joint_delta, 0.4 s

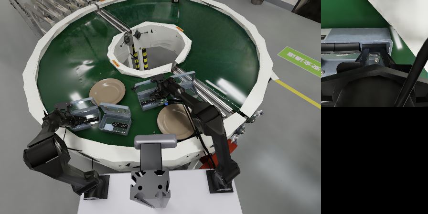R joints 32 127 -106 -6 50 16, 475 -41 53, 40 15 -91, -31 95 3, 19. L joints 27 93 -52 -11 32 24, 327 450 42, 39 10 -92, -21 98 2, 19. Camera -128 -18 877, 54 -2 -84, -6 -100 -2

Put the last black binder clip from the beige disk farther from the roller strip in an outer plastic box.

R500508501497497500481 L500502502499495502481
